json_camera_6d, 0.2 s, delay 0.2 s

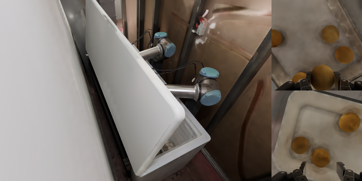R -145 211 1662, 0 67 75, 78 -46 42, 64. L -80 390 1503, -11 62 78, -12 77 -63, 48. Camera 1471, 0 -66 -75
{"right": {"position": [-0.145, 0.211, 1.662], "rotation": [-0.622, -0.585, 0.520, 0.783, -0.463, 0.415], "gripper": 0.064}, "left": {"position": [-0.080, 0.390, 1.503], "rotation": [0.987, 0.161, 0.013, -0.117, 0.768, -0.630], "gripper": 0.048}}

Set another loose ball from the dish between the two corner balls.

{"right": {"position": [-0.147, 0.217, 1.677], "rotation": [-0.621, -0.585, 0.521, 0.784, -0.463, 0.415], "gripper": 0.063}, "left": {"position": [-0.082, 0.400, 1.514], "rotation": [0.987, 0.160, 0.013, -0.116, 0.767, -0.631], "gripper": 0.007}}
